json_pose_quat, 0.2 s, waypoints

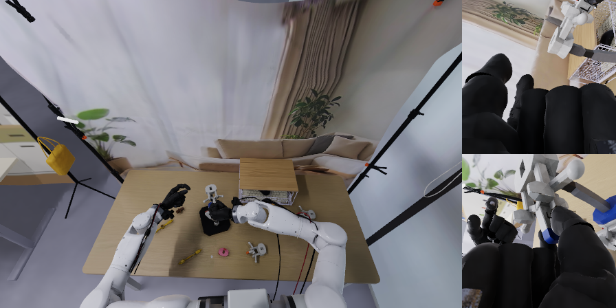R 483 106 298, 79 23 -57, 28 -96 0, 9, tips 8 -136 202, 14 -145 191, -20 -127 106, -7 -125 94, 13 -116 90. L 528 240 370, 23 -79 56, 78 -20 -60, 21, tips -14 138 205, 3 163 199, -19 130 105, -5 128 94, 12 123 87. Camera -52 61 1270, 67 -4 -74, -5 -100 1
{"right": {"position": [0.483, 0.106, 0.298], "rotation": [0.064, -0.876, -0.126, -0.462], "gripper": 0.009, "thumb": [0.008, -0.136, 0.202], "index": [0.014, -0.145, 0.191], "middle": [-0.020, -0.127, 0.106], "ring": [-0.007, -0.125, 0.094], "little": [0.013, -0.116, 0.090]}, "left": {"position": [0.528, 0.240, 0.370], "rotation": [0.442, 0.111, 0.453, -0.766], "gripper": 0.021, "thumb": [-0.014, 0.138, 0.205], "index": [0.003, 0.163, 0.199], "middle": [-0.019, 0.130, 0.105], "ring": [-0.005, 0.128, 0.094], "little": [0.012, 0.123, 0.087]}}

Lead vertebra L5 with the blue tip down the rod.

{"right": {"position": [0.485, 0.106, 0.285], "rotation": [0.063, -0.888, -0.126, -0.438], "gripper": 0.000, "thumb": [0.008, -0.135, 0.202], "index": [0.014, -0.146, 0.191]}, "left": {"gripper": 0.024, "thumb": [-0.013, 0.139, 0.205], "index": [0.003, 0.162, 0.198]}}
